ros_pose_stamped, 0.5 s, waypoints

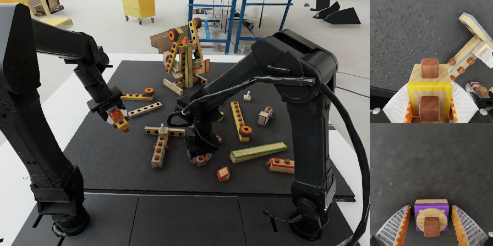R 233 -44 17, 0 0 -100, 33 -94 0, 46. L 291 232 144, 2 -30 -95, 56 -79 25, 31. Camera -218 11 557, 77 0 -64, 1 -100 1
right_pose: {position: {x: 0.2325, y: -0.0436, z: 0.0170}, orientation: {x: 0.986, y: 0.167, z: -0.002, w: 0.001}}
right_gripper: {position: 0.0464}
left_pose: {position: {x: 0.2911, y: 0.2318, z: 0.1440}, orientation: {x: 0.944, y: 0.293, z: -0.037, w: 0.146}}
left_gripper: {position: 0.0312}

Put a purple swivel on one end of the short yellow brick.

right_pose: {position: {x: 0.2332, y: -0.0440, z: 0.0148}, orientation: {x: 0.986, y: 0.167, z: -0.005, w: 0.002}}
right_gripper: {position: 0.0197}
left_pose: {position: {x: 0.2910, y: 0.2318, z: 0.1441}, orientation: {x: 0.944, y: 0.293, z: -0.038, w: 0.145}}
left_gripper: {position: 0.0192}
